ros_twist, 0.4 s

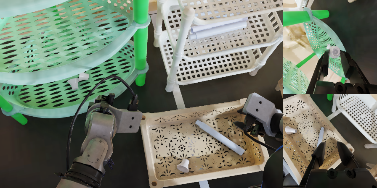R 230 -100 95, 49 47 -73, 75 -65 8, 29. L 321 233 146, 62 -4 -78, -71 41 -58, 25. Camera 41 207 848, 37 -9 -92, -22 -98 1

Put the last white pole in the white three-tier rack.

right_twist: {linear: {x: -0.031, y: 0.012, z: -0.026}, angular: {x: 0.17, y: 0.17, z: -0.16}}
right_gripper: {position: 0.031}
left_twist: {linear: {x: 0.001, y: -0.001, z: 0.001}, angular: {x: 0.00, y: 0.00, z: 0.00}}
left_gripper: {position: 0.000}
